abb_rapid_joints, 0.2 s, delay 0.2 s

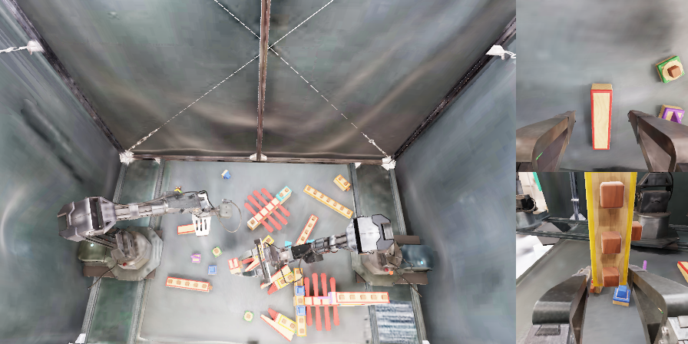R joints 2 22 36 -16 -59 10, -66 69 146, -26 97 -3, 97 26 -2, 30. L joints 22 -6 36 1 58 12, 109 206 88, 1 -3 -100, -99 -15 0, 56. Camera -220 17 1235, 43 -1 -90, 2 -100 2
T_ROB_R: MoveAbsJ [1.9,22.3,35.9,-16.0,-59.3,9.7], vmax, fine, tool0;
T_ROB_R: g_MoveTo 29.7;
T_ROB_L: MoveAbsJ [22.2,-6.4,36.3,0.9,58.0,12.1], vmax, fine, tool0;
T_ROB_L: g_MoveTo 56.3;

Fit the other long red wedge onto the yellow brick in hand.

T_ROB_R: g_MoveTo 0.0;
T_ROB_L: MoveAbsJ [22.8,-3.4,38.7,0.9,54.5,12.8], vmax, fine, tool0;
T_ROB_L: g_MoveTo 57.6;
